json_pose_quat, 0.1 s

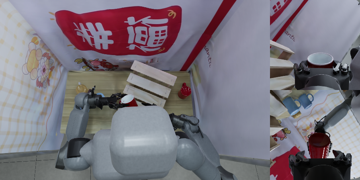R 219 -65 315, 39 92 7, -79 29 54, 89. L 264 1 351, -8 -98 20, -79 18 59, 78. Camera 23 -17 1331, 29 -2 -96, -6 -100 0
{"right": {"position": [0.219, -0.065, 0.315], "rotation": [0.469, -0.201, 0.652, 0.561], "gripper": 0.089}, "left": {"position": [0.264, 0.001, 0.351], "rotation": [0.707, 0.554, -0.304, 0.318], "gripper": 0.078}}

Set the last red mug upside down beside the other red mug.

{"right": {"position": [0.221, -0.054, 0.317]}, "left": {"gripper": 0.064}}
